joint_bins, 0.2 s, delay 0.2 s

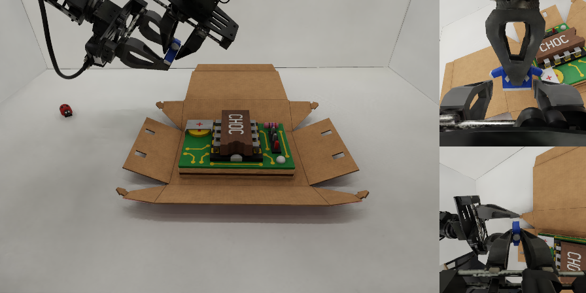R joints 42 19 11 16 22 38, 381 89 174, 38 50 -78, -3 -84 -54, 16. L joints -2 24 19 -65 67 -31, 396 109 162, 0 -83 -55, -92 21 -33, 54. Camera -110 -3 320, 80 2 -60, 2 -100 -1

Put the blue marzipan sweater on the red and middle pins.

128 128 128 128 128 128 0 137 124 119 141 139 131 229
